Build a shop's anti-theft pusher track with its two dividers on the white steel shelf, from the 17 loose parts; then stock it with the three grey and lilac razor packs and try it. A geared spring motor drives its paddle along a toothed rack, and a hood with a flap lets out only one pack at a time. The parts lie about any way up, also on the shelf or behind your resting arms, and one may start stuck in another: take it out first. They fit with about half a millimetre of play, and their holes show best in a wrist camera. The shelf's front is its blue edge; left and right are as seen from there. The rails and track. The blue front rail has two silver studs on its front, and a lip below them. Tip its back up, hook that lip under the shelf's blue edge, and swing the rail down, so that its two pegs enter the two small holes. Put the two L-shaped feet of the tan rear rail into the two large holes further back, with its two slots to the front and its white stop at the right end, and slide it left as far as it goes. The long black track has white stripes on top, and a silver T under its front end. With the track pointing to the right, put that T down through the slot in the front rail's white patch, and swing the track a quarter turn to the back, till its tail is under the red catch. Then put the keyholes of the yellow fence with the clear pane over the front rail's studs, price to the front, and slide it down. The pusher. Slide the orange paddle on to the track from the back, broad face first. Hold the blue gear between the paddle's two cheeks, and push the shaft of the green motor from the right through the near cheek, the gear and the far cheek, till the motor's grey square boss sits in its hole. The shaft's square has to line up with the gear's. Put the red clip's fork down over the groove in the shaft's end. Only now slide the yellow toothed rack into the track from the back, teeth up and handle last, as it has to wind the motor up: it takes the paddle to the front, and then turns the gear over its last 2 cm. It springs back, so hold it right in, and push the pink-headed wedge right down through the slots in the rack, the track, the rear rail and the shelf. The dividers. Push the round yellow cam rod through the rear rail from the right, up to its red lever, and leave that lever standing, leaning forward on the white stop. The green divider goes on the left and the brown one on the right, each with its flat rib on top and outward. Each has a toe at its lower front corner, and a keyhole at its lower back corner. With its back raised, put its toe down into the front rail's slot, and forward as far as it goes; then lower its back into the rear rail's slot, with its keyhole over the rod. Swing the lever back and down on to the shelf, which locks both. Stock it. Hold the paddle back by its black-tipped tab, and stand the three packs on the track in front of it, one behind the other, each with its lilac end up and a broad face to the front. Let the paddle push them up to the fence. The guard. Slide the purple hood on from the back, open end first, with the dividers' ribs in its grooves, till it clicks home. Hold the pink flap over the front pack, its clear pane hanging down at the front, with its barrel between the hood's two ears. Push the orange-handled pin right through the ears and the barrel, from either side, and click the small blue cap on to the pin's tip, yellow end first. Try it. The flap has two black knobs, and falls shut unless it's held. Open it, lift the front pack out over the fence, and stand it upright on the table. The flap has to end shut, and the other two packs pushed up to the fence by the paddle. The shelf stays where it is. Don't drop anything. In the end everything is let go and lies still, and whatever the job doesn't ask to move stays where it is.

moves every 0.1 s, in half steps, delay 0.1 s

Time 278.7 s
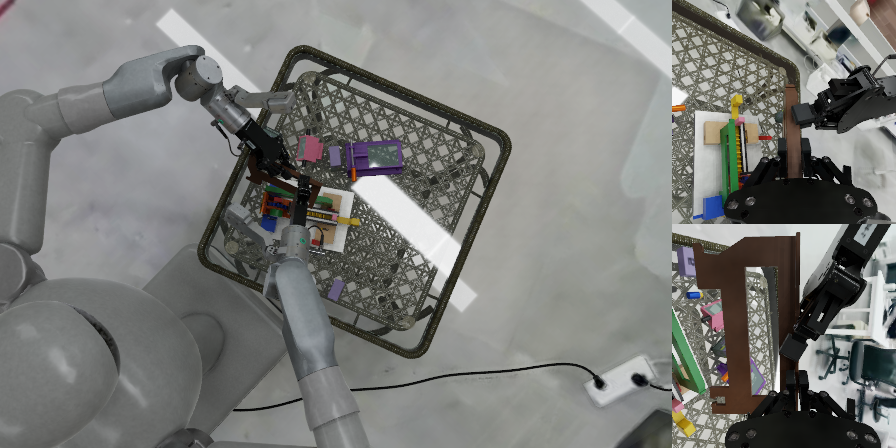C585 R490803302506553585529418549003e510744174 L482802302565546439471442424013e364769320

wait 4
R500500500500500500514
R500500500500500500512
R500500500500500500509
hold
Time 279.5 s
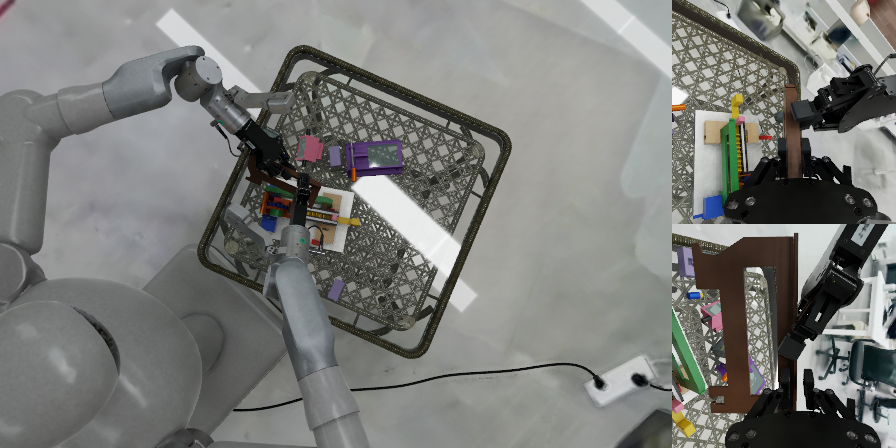C585 R490803302506553585529418549013e510744174 L482803302565546439471442424013e364769320

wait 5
R498496493
R499492486
R501486474
R502482467
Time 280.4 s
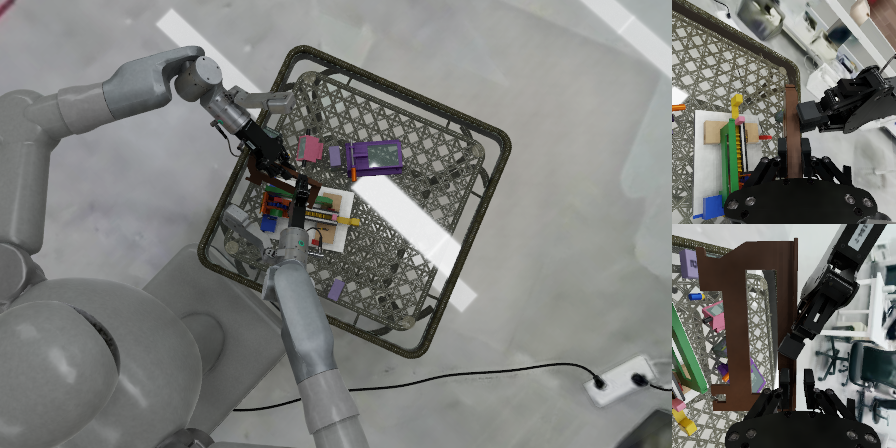C585 R489801301505552585529418549013e510744172 L482803302565546439471442424013e364769320

R502478462
R503476457
R510492445498506511500 L505490488511506496490
R520508435496510526500 L511480478524510494490
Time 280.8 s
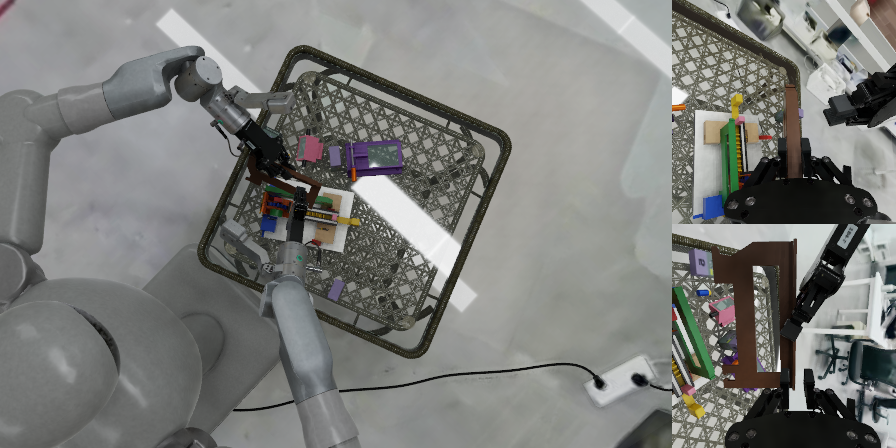C585 R489797293505553585530418549013e510743164 L482803302564547440470443424013e364769320

R518514449497508524500 L511478478519508493490
R521520452497510524500 L513492476521510492490
R519534442496510531500 L515506473528510490490
R518530452496508526500 L512504474519508493490
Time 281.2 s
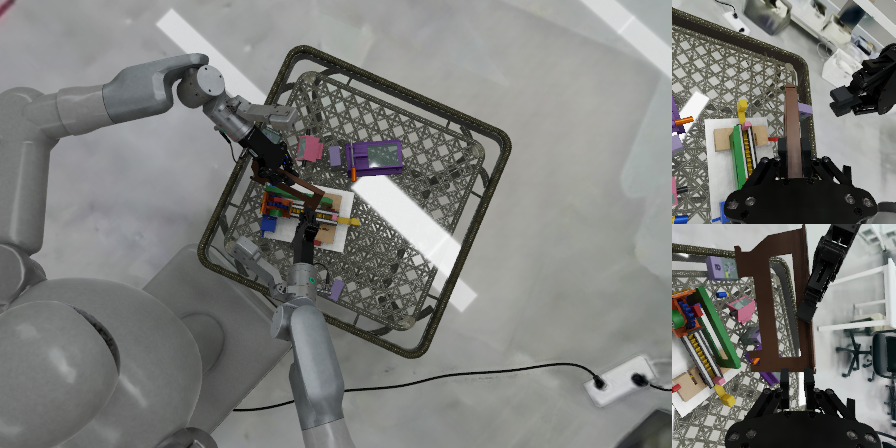C585 R493800281499554584549427548013e509747150 L484801297563554445461460417013e365766320

R520534453495508524500 L512504471518510492490
R518538446495510530500 L516508469525512487490
R518534455496510526500e485532453 L514506469519510490490
R518532455496508526500e483532453 L512506468518510489490
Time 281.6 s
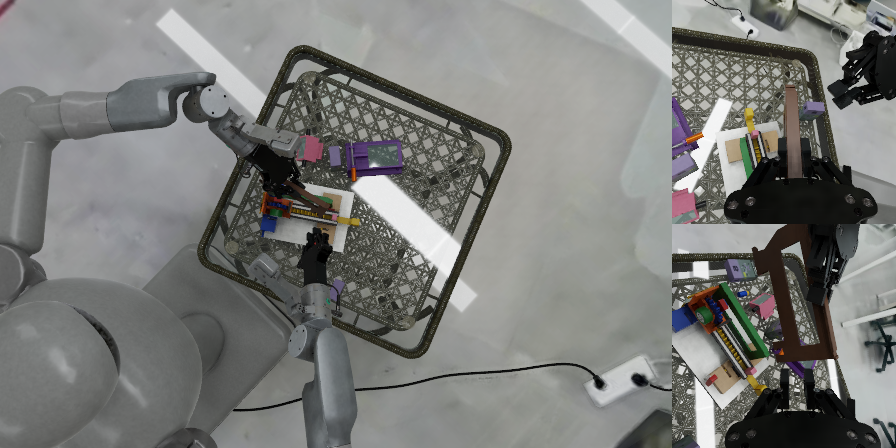C585 R496806273495556583562436547013e507752140 L487802292563557448454473415013e366766320

R519536448496510531500 L516506463523512483490
R523532456497510524500 L512506465516510488490
R520534456497510524500 L509506463515508486490
R520540446495510530500 L514508457520510480490
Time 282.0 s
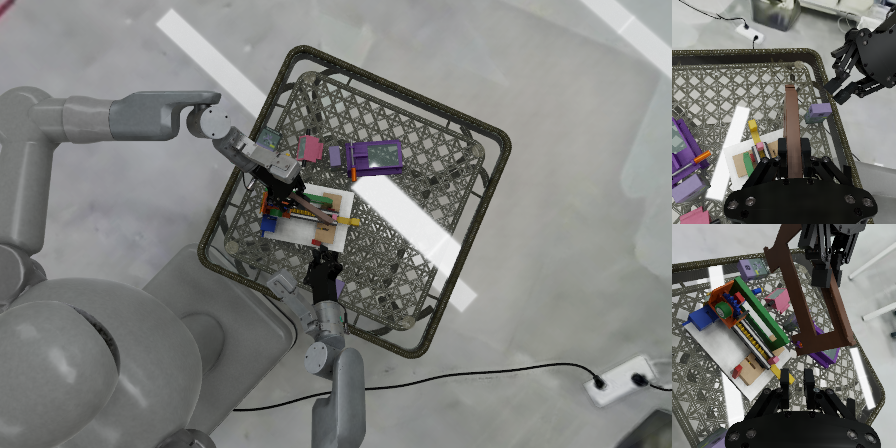C585 R499812263488555582575450544013e502757131 L490803285566557452446493416013e367766319

R522534453495510524500 L507508461515510486490
R523534456496510526500 L506506457512508484490
R521538449496510531500 L509504447514506475490
R523536456495510524500 L501508453509506481490
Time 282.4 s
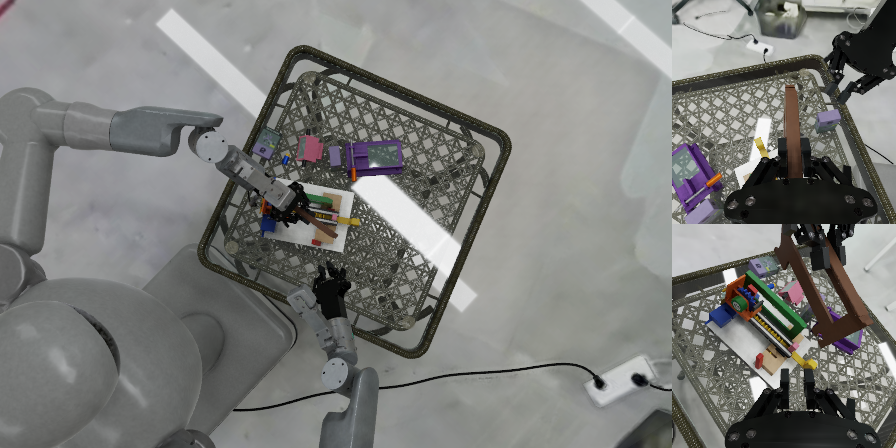C585 R503818253482555582586468540013e499760125 L492803276572552454441511420013e366769319

R520534456496510526500 L493512459500500482490
R519538448496510531500 L493516459497494473490
R522536453496510523500 L490518462496496480490e474548493
R521536455496510523500 L484532488489488491490e467550492
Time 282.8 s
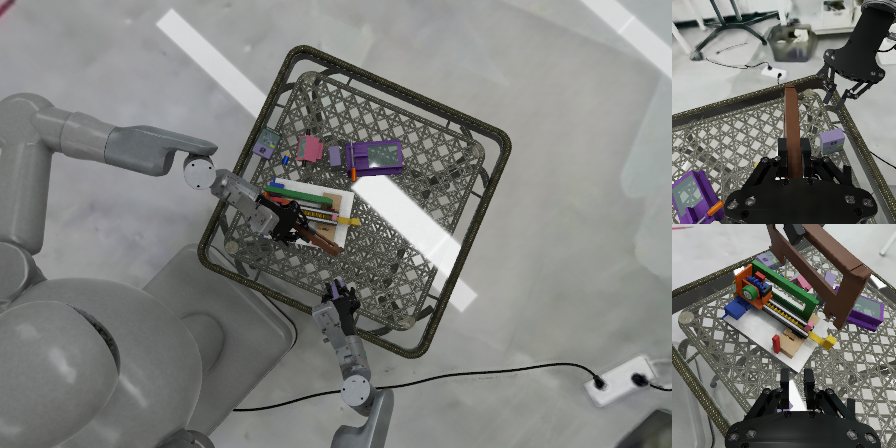C585 R506825245478553582592483536013e495761121 L491805268580541455444520419013e362775319

R521540449496510531500 L482536508484476491490
R520536456496510526500 L481538507486482495490
R511518478496506510500 L480544514484482500490
R502506494 L478554531485476502490
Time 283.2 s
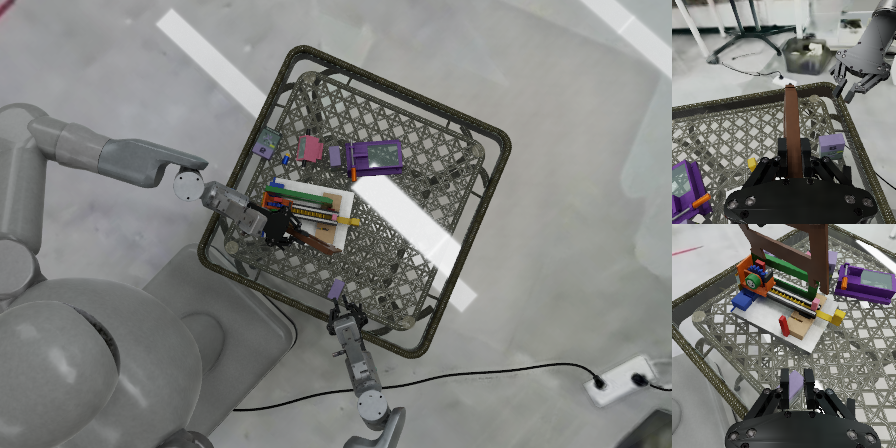C585 R509830238474551582595497532013e494762119 L489810270587533463456515412013e356782317

R503504497 L479554527487480502490
R501502498 L480554525489482504490
L479562530489480506490
L477566530489480506490
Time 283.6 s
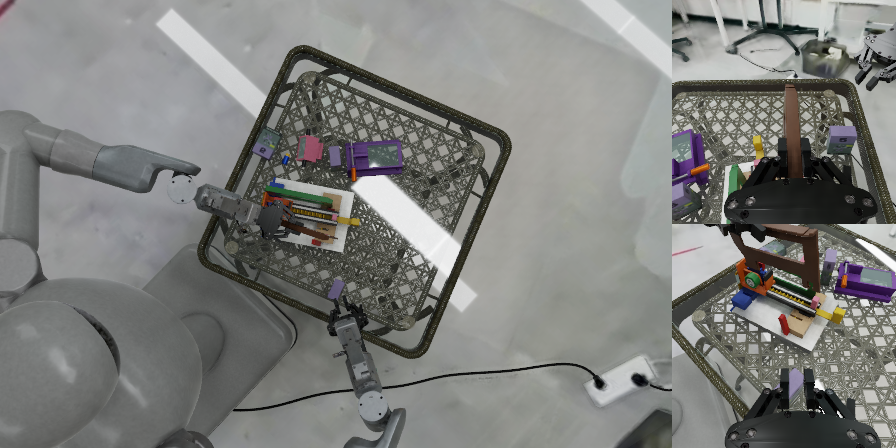C585 R509830238474551582595498531013e494762119 L485820276591532473470507405013e350786315

L483546520493488505490
L488542514495494503490
L494538513496494502490e492522491
L492542509497494503490e494522489
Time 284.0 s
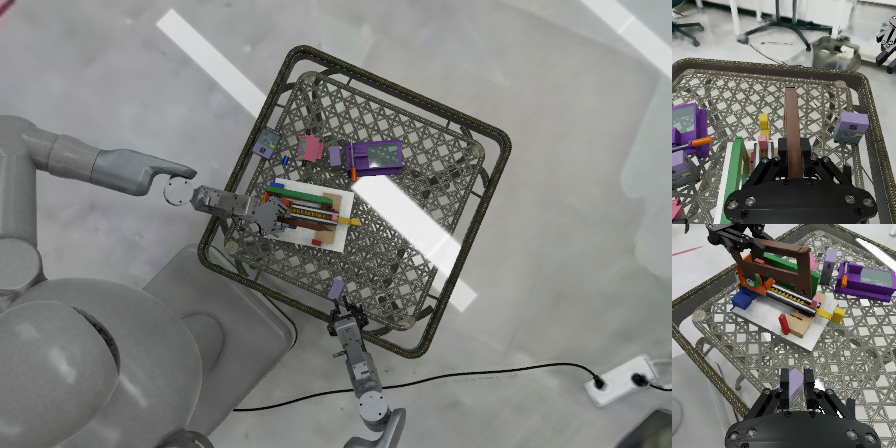C585 R509830238474551582595498531013e494762119 L482830280592533479477502403013e347789314

L495532506
L498524506499496502490
L497522503
L497518500
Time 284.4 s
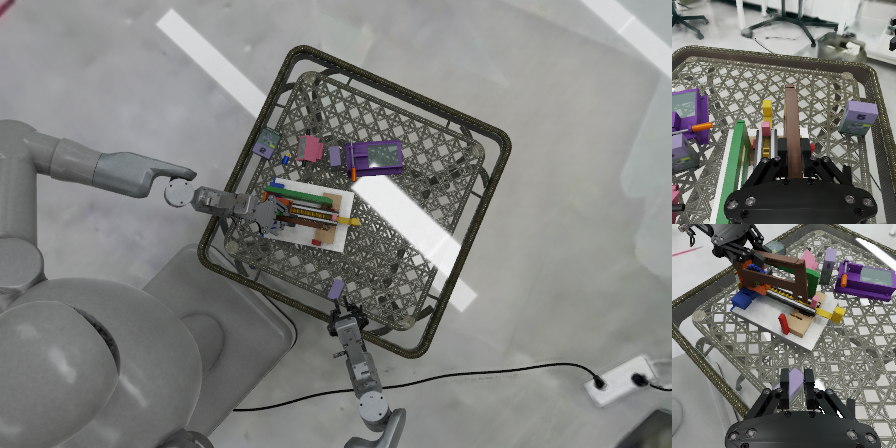C585 R509830238474552582595498531013e494762119 L482834281592533481480501402013e346792312

L497518503
L499516502
L500516500
L498512499
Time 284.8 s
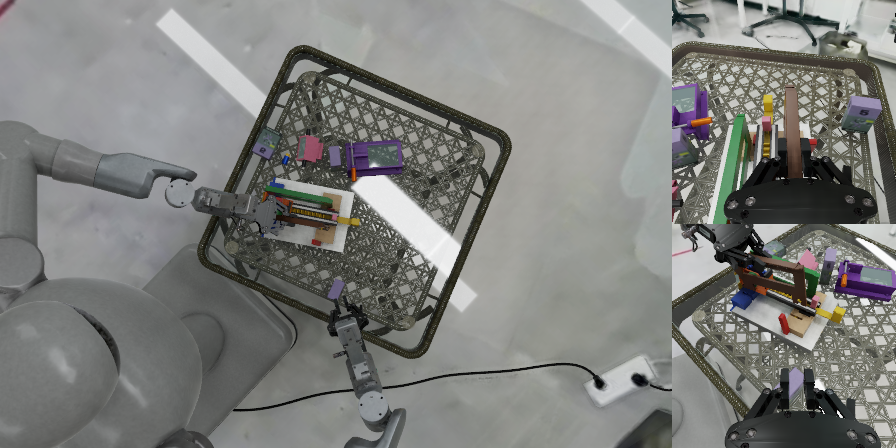C585 R509830238474552582595498531013e494762119 L481837281592533481480501402013e346793312

L498510499
L500508500
L500506500
hold
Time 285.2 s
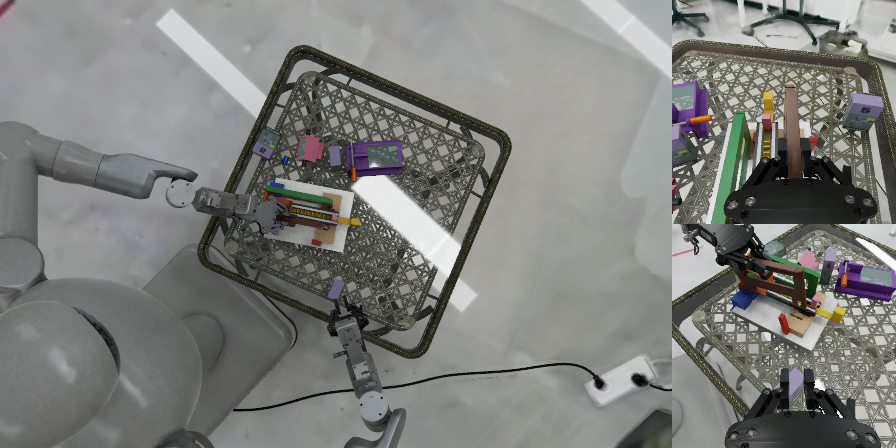C585 R509830238474552582595498531013e494762119 L481838282592533481480501402013e346793312

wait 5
L500504497497498500507
L500508497
L498510499
L500508500
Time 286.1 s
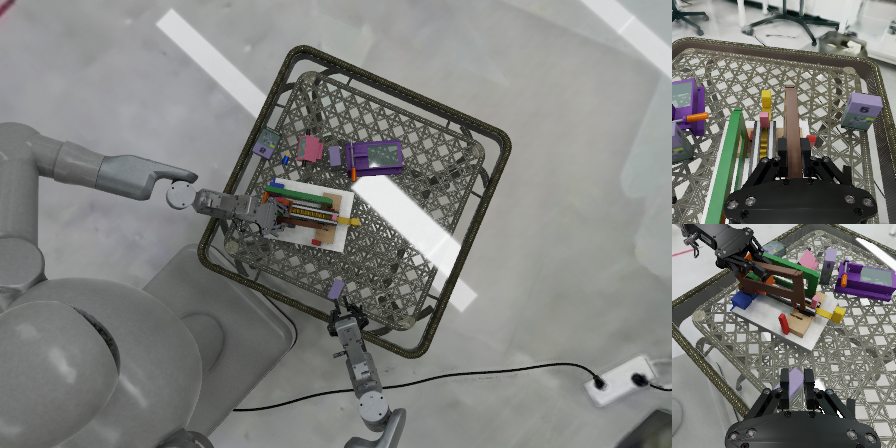C585 R509830238474552582595498531013e494762119 L481840281592533481481500402013e346794312

L500508500
L500506500
L500506503
L500504503
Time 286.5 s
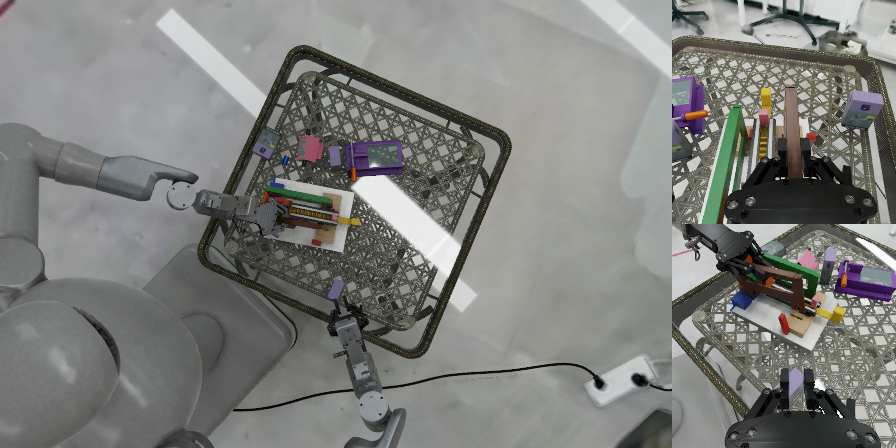C585 R509830238474552582595498531013e494762119 L481841281593533482481500402013e347794311

L500504503
L499504504
L499506504
L499506504
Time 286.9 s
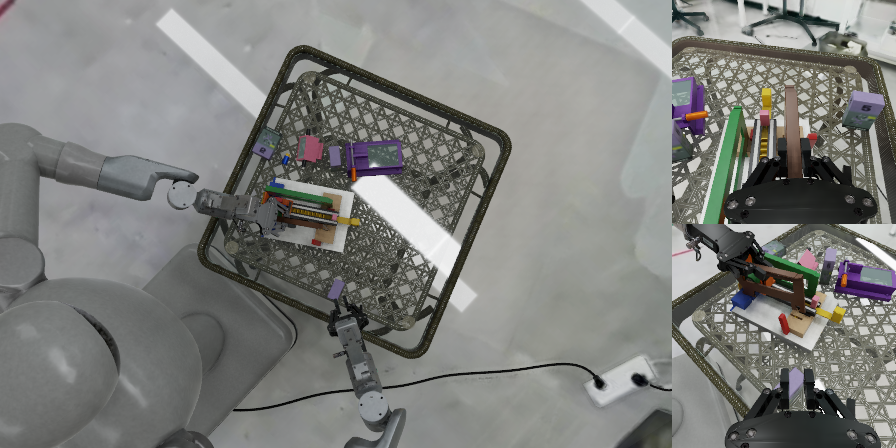C585 R509830238474552582595498531013e494762119 L481841281593533481480499402013e347794311

L497508503
L498508499
L498510499
L498516499
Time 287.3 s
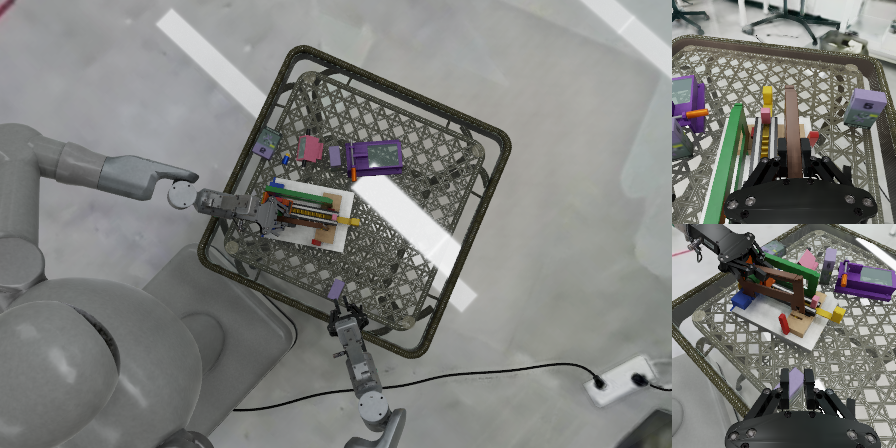C585 R509830238474552582595498531013e494762119 L481842281593533482481500402013e347795311

L498518499
L498518499
L500512500
L500506500
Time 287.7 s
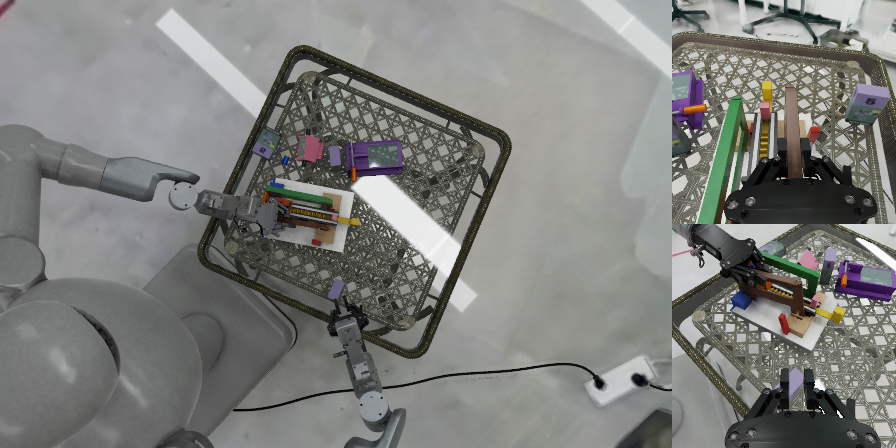C585 R509830238474552582595498531013e494762119 L481845281592533482481500402013e347796311

hold
hold
hold
L497502500500500500490
L494502500
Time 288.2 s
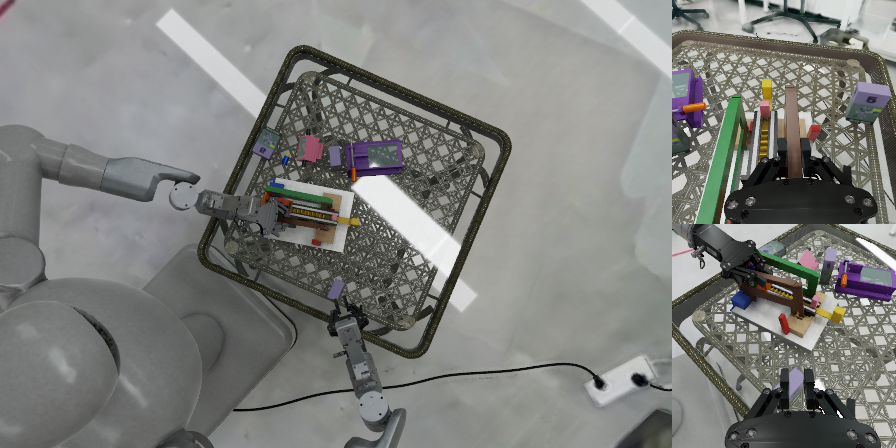C585 R509830238474552582595498531013e494762119 L481845281593533482481500402013e347796311

L492502501
L492502501
L492502501
L490502502
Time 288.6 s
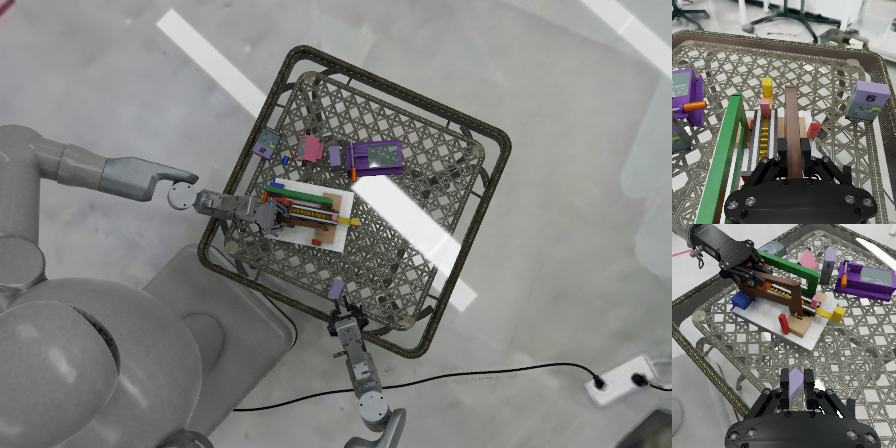C585 R509830238474552582595498531013e494762119 L480845282593533482481500402013e346795311

L493502502
L497502500
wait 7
L501502498
L504504498502500504490
L505506497502500507490
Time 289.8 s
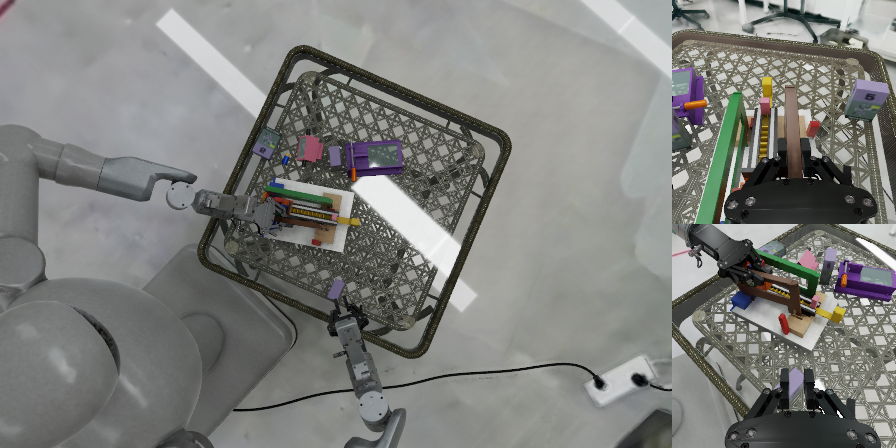C585 R509830238474552582595498531013e494762119 L480846282592534482481500402013e346795311

L507506498502500507490
L507506498501500508490
L507508498501500508490
L507508498501500508490
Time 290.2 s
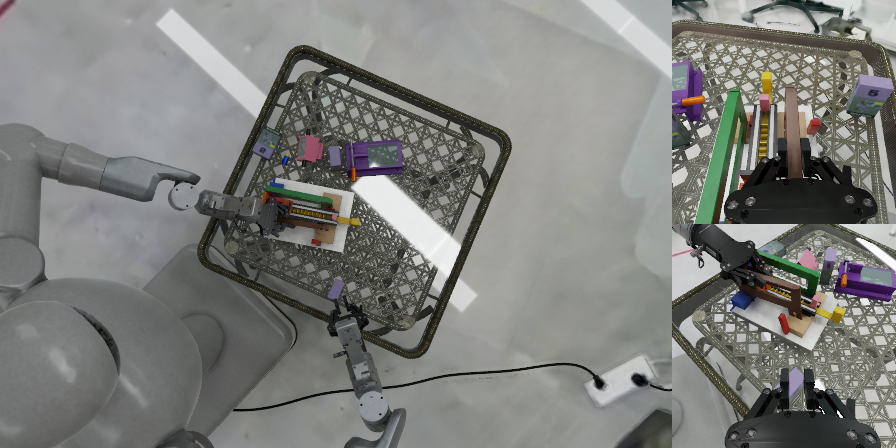C585 R509830238474552582595498531013e494762119 L481847281591539483481500402013e348795311

L507508498502500510490
L507508498502502510490
L507508498502502510490
L507508498502500510490
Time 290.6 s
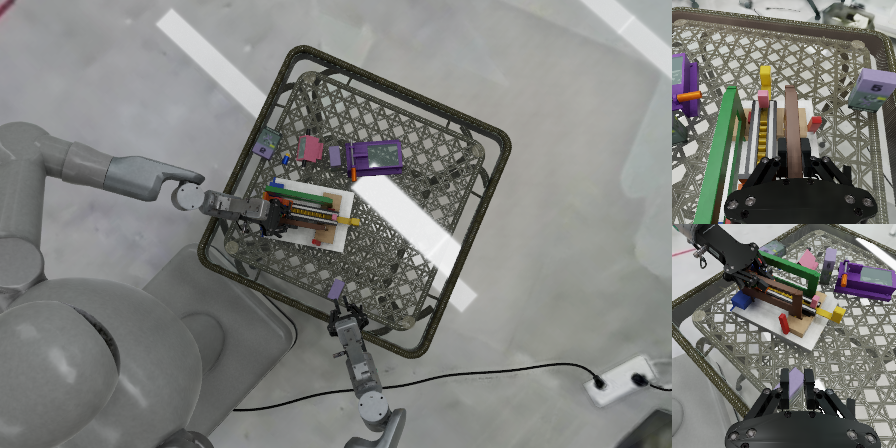C585 R509830238474552582595498531013e494762119 L482848281588545483481500402013e351795312

L507508498501500508490
L504504498
hold
hold
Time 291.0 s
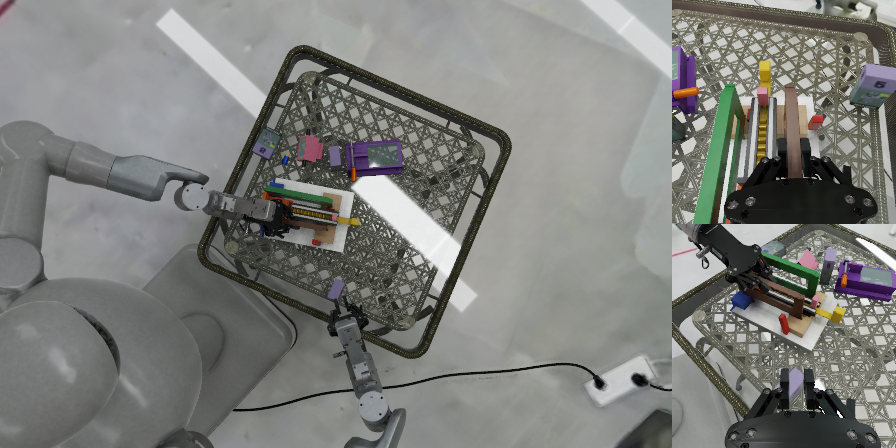C585 R509830238474552582595498531013e494762119 L483849281586548483481500402013e353794312

hold
R484506510504514495487 L501502498500500503514
R470512519508528491487 L501502498502500501509
R452524525508532491494 L503500500500500500507
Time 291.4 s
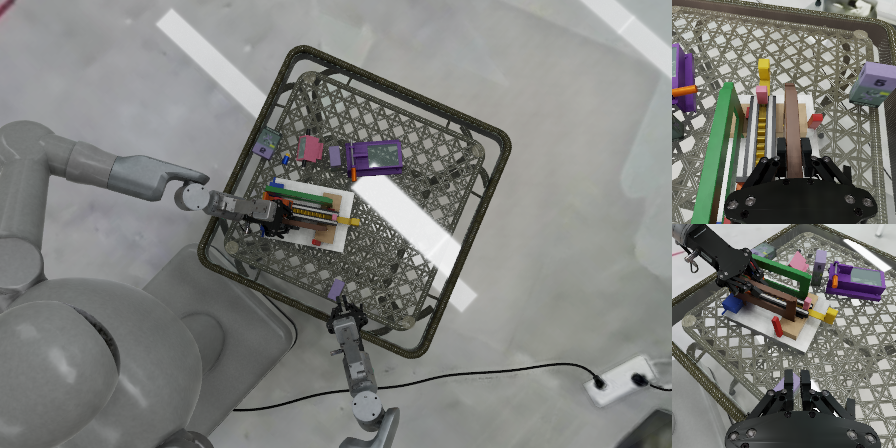C585 R508831240486550586598494520000e493762118 L482850281585550483480500402021e353794312

R451534532508532491500 L503496503
R446538535508530491500 L497486503
R443540538508530491500 L493474505
R440544541509530492500 L482452508
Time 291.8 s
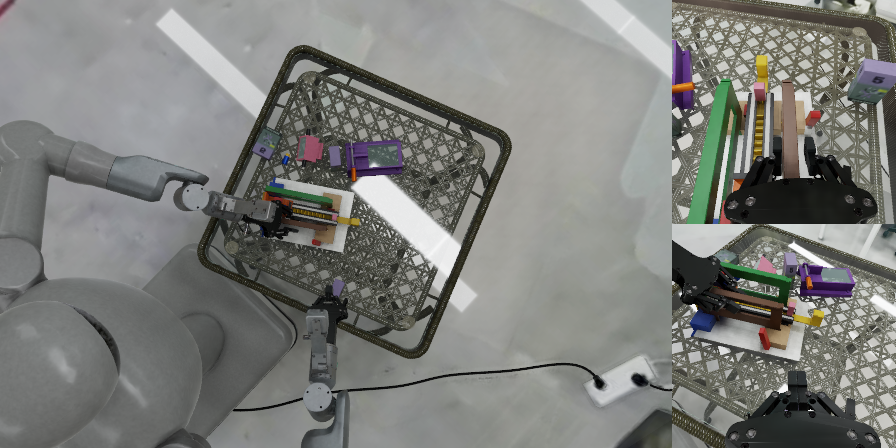C585 R502838247514544589598485492000e497764124 L481849280584551482480499402021e351793313

R438546544508528494500 L474436512
R442544539505522494500e547568607 L459442525501500496500
R446538538507518495500e525580593 L450454536501502496500
R461536530505520497500 L449466540503502497500
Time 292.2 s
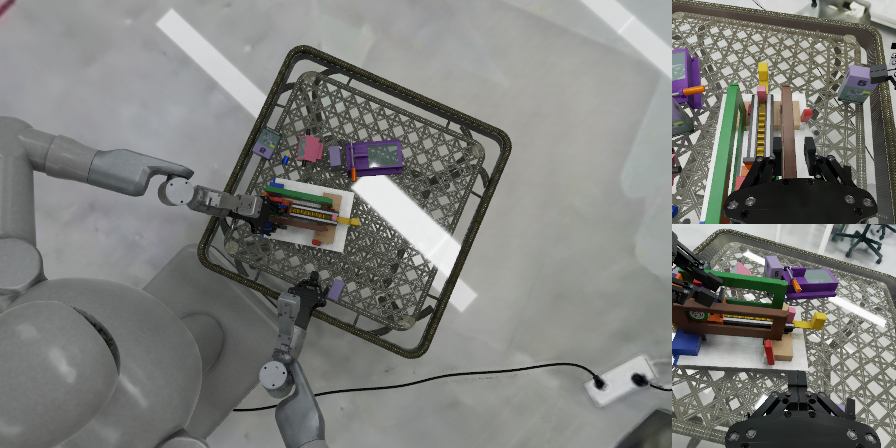C585 R494845254535537586593479471000e507773145 L473840283585550481479499402021e342787313

R461536535505518497500 L449468540503504497500
R466532539508520494500 L445474542503506497500
R467530538508520494500 L446476543
R469532542507520495500e462596559 L446478543501504498500
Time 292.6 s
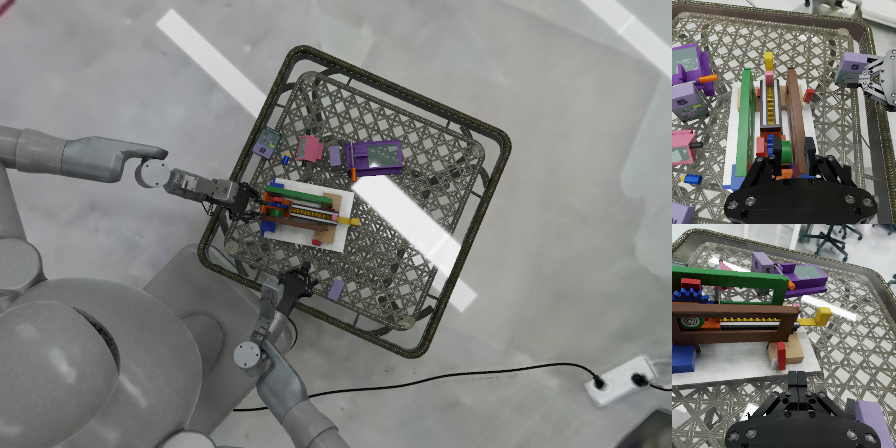C585 R489852261550532580586477455000e505789161 L461836290584550478475499403021e330780312

R476534548507522495500e443608535 L443478544501506498500
R479538543507522495500 L445480548504504498500
R493532539504516498500 L445482548504504498500
R509528535500510500500e455552500 L444482546503504497500
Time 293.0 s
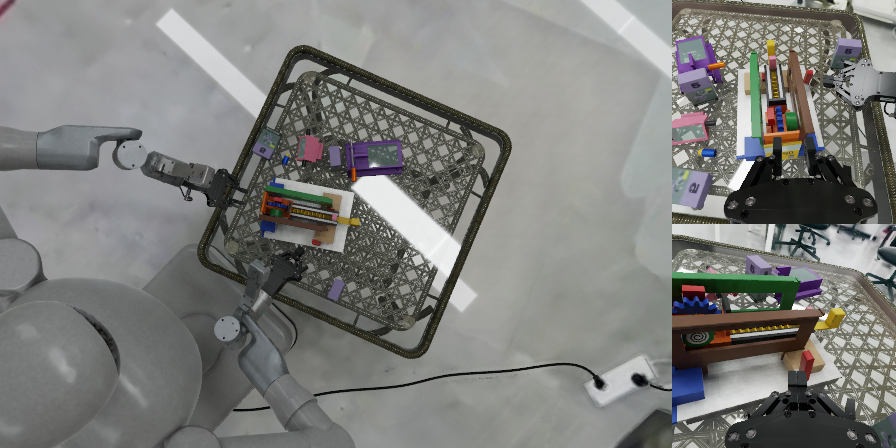C585 R486859270562527574579476443000e496806168 L449833296583549473469499405021e321774308

R519516536501506498500e464540495 L449482546503502497500
R511512518 L470488532
R503502508 L478488526503502500500
R502496504e483516483 L476488521
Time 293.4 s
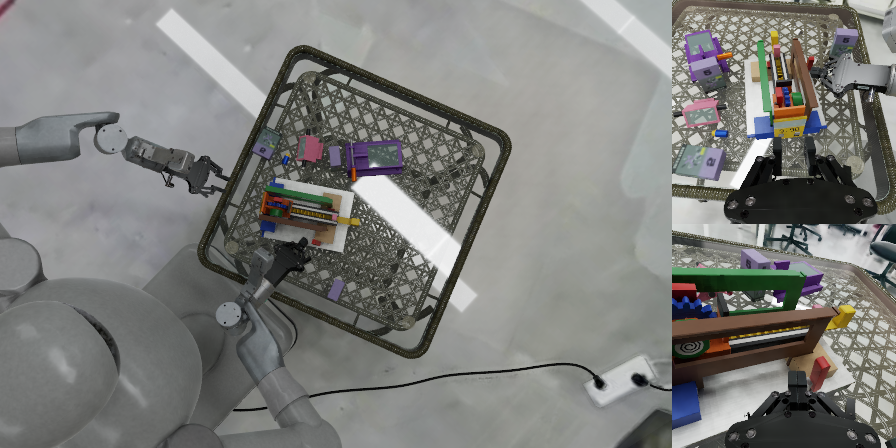C585 R489861274564527572577475441000e491812167 L442831302582549472468499405021e315770305

R500496503e479520476 L476488527503502497500
R501502496 L480490520
L484492518
R503496500 L488492514
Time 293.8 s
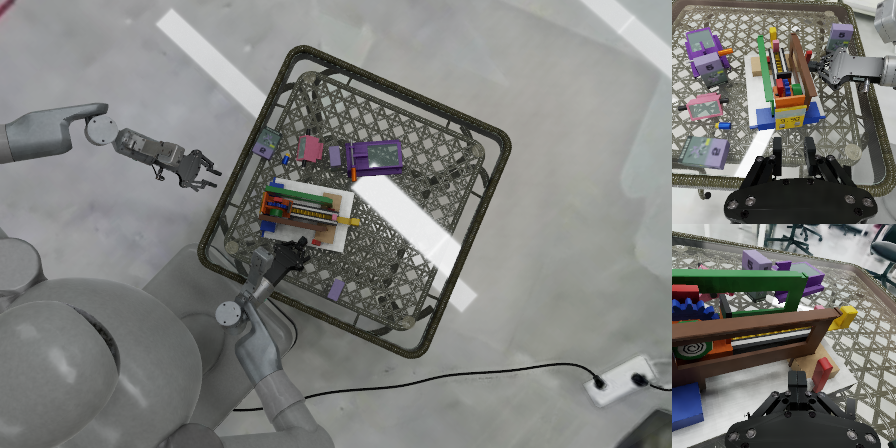C585 R488861274564527572577476441000e488815164 L436830305582549470466500406021e312768303

R503496500e479516479 L490492515501502498500
Re474520475 L491492513
R500506494 L491492516
L492492512
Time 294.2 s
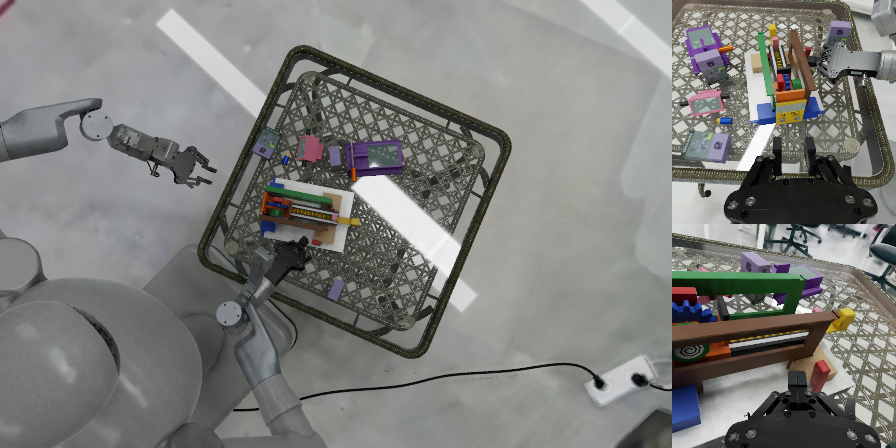C585 R489861274564526572577475441000e485817162 L434830307581549469465499406021e311767303

L496494510
R500496503e488508492 L500494506
R500496503e488508492 L502494504
L502494504
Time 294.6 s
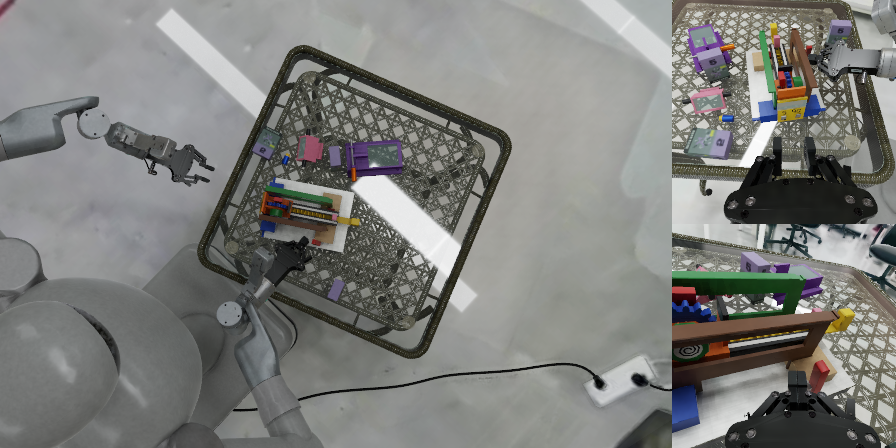C585 R489861274564526572577475441000e484817161 L433830307581549469465499406021e311767302

R496498502 L502494504
R496498502 L503494503
L503496503
L503496503
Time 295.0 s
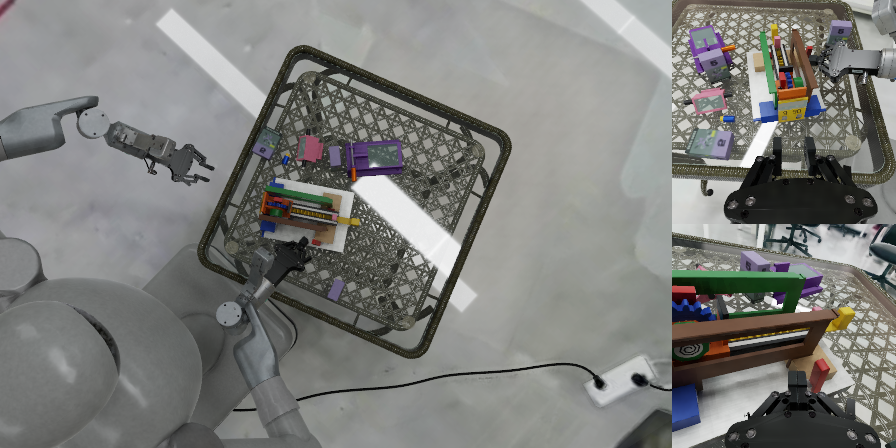C585 R489861274564526572577475441000e484818160 L433829308582549470465500406021e311766302

L503496503
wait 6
R506498500
R511496499
R514496496
R517496496e489506480
R518496497e484508478
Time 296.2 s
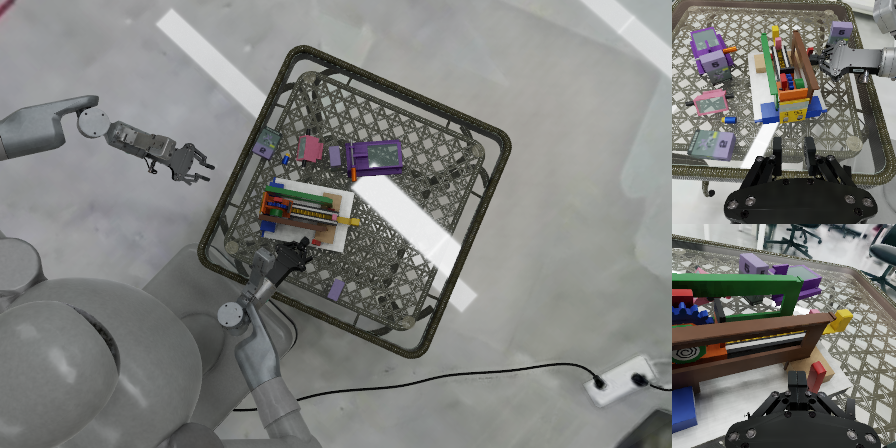C585 R490859275563525573577475442000e484818159 L433829308582549470465500406021e311766302

R515500492
R512496495
R513494498
R514494499
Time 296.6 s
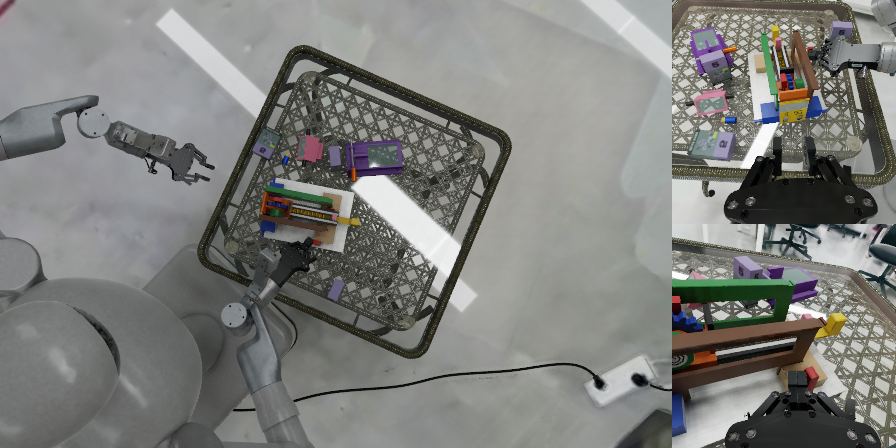C585 R492858274564526573577476441000e482818156 L433829308582549470465500406021e311766302

R515494498e491504486
R517494499e489506485
R512498495
R514498496
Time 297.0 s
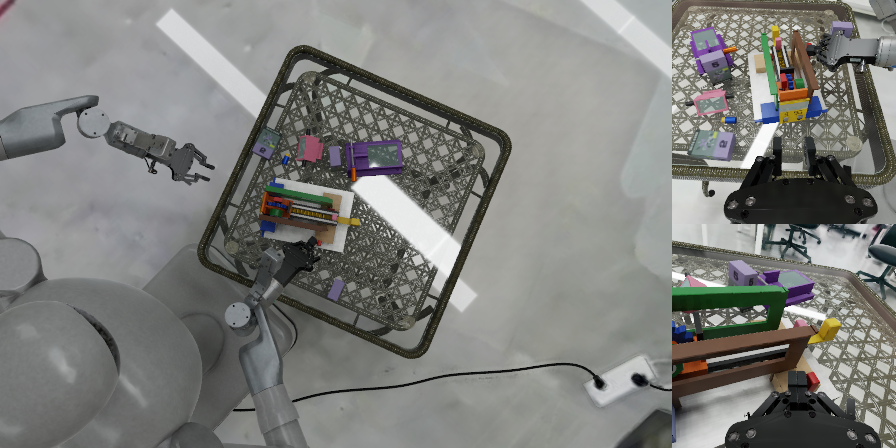C585 R495857274564526573577476441000e482818155 L433829308582549470465500406021e311766302

R517500496
R517502496
R517504496
R518504497e494502489
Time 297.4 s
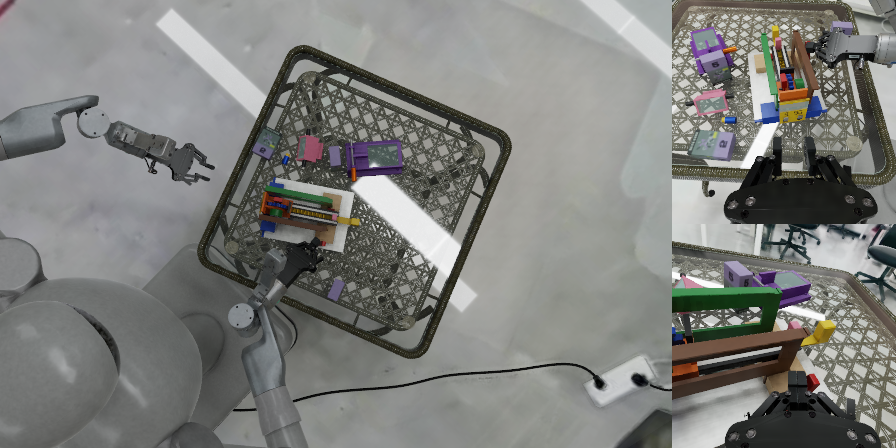C585 R496857274563526573577475441000e482818154 L433829308582549470465500406021e311766302

R520506496e492502491
R517510493
R515510495
R517510493
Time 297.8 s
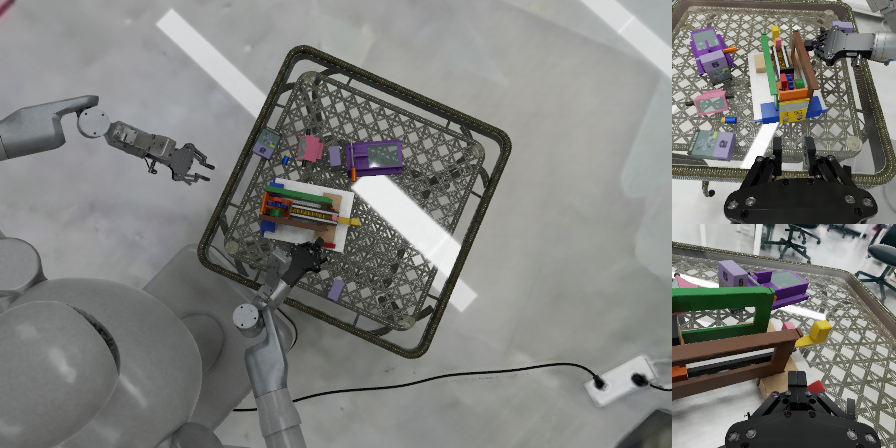C585 R499857273563526573577476441000e482818152 L433829308582549470465500406021e311766302

R517510493
R517512493
R515510495
R515510495
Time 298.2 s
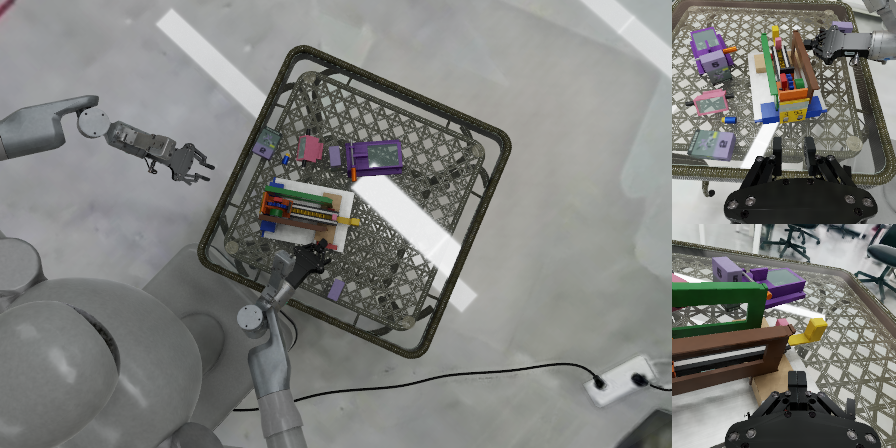C585 R501859273563526573577475441000e482817152 L433829308582549470465500406021e311766302

R517512493
R517512493
R517512493
R517512493
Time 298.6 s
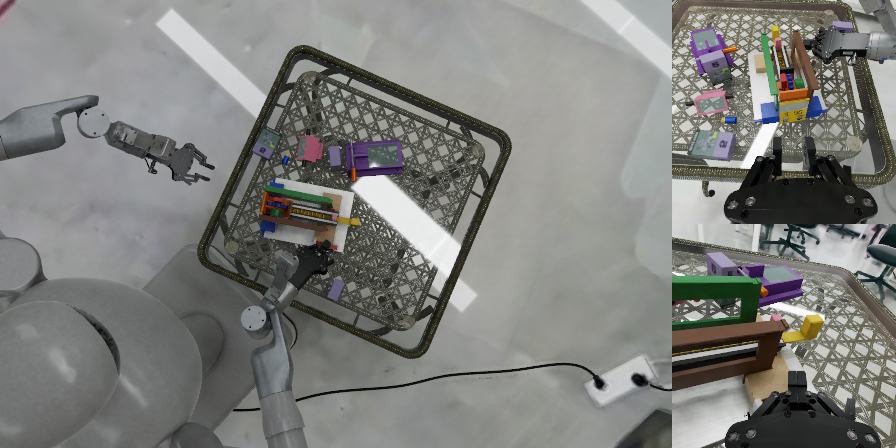C585 R503860272563526573577475441000e482817151 L433829308582549470465500406021e311766302

R517512493
R514512493
R514514493
R514514493
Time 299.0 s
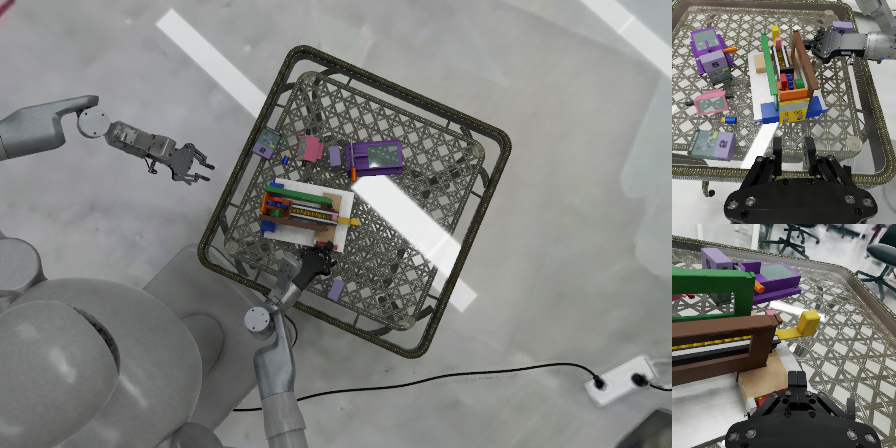C585 R505862271563526573577475441000e483817151 L433829308582549470465500406021e311766302

R514514493
R514516493
R512516495
R510510495
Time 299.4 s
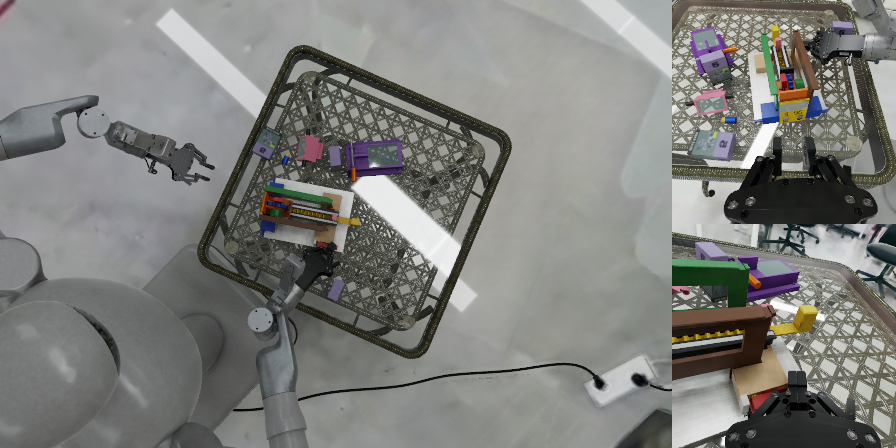C585 R507864271564526573577475441000e483817151 L433829308582549470465500406021e311766302

R505506497
R504504498
R504504498
R504504498
R504504498
R504502498
hold
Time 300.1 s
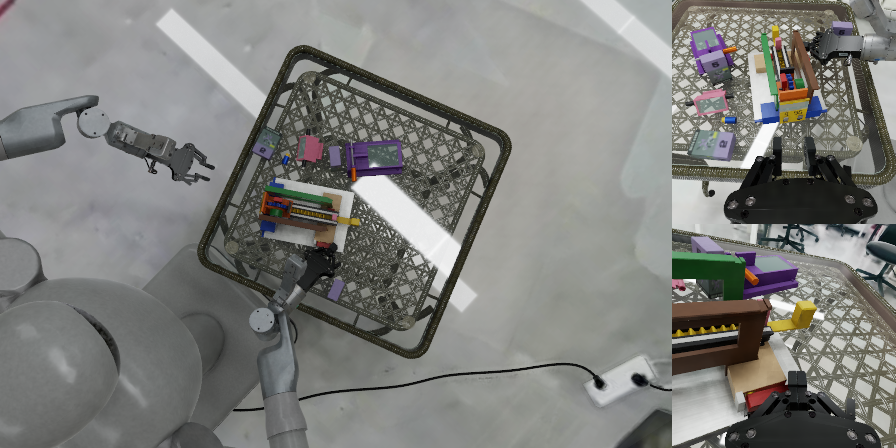C585 R507865271564526573577475441000e483817151 L433829308582549470465500406021e311766302

hold
R498492493 L503506505500486500540
R495484490 L507510514500470500540
R486468480 L508524507499466502530
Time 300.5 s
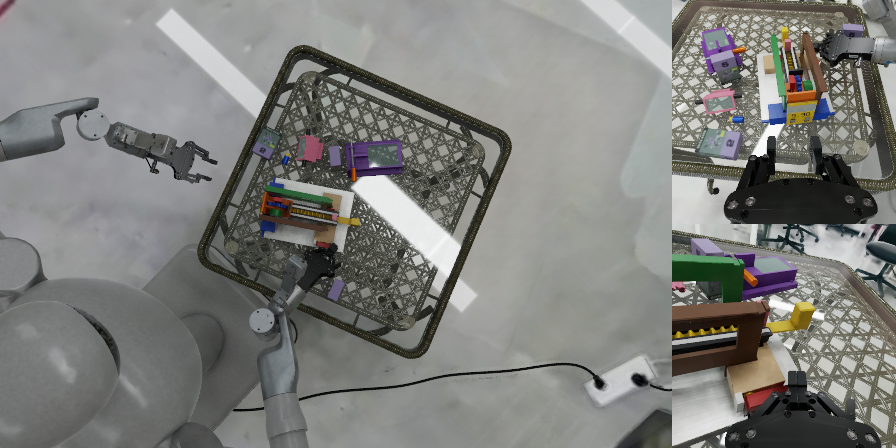C585 R507863270564526573577475441000e484815149 L435829310585548480476501403052e310766302

R480458472 L510530504499466502511
R486450461496486505500 L513534501497466503500
R493448454493472508500 L513536501497468503500
R506462463495480503500 L508524494497482500500
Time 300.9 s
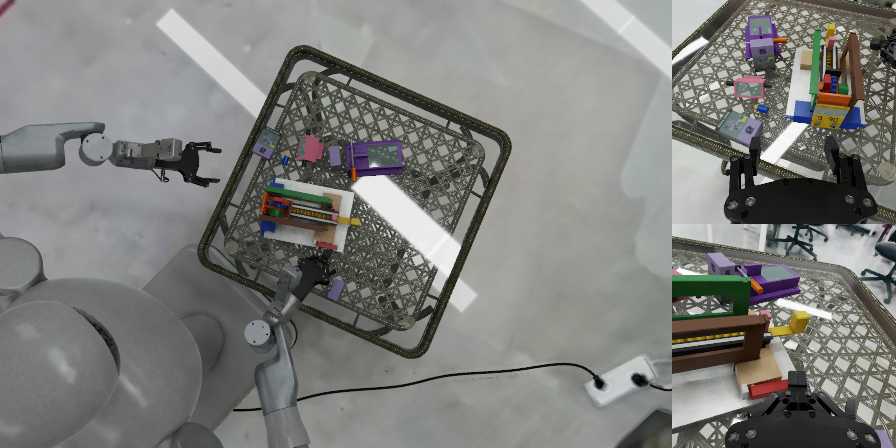C585 R503854263555530578583477450000e487807141 L438835314587549503502502400062e310767302

R509466468493480505500 L511526494497480500500
R505462467492470509500 L516532506499470502500
R517454456492466506500 L520538496496468502500
R517456456491464508500 L518538497497466500500
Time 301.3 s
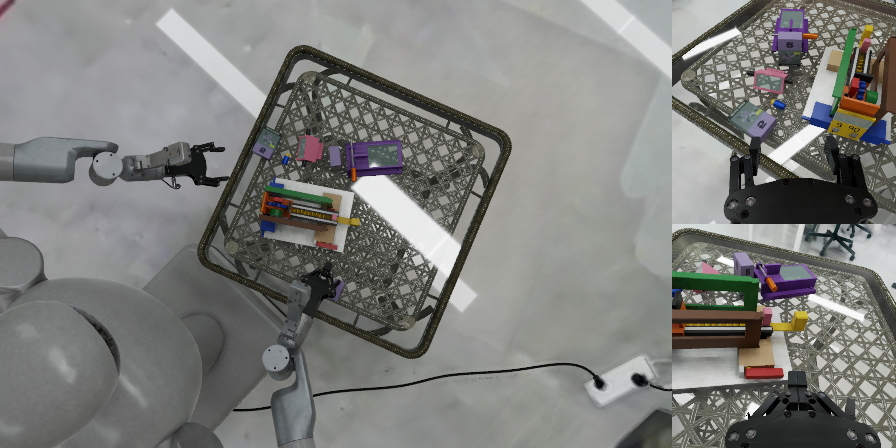C585 R503849258539536585592480466000e493792131 L440839316585549518519502402062e313771304

R518456458491466508500 L520538496497466500500
R521456457492466506500 L521540494496468499500
R520460459492466506500 L522538496496468499500
R526462459491466508500 L520542499496466502500
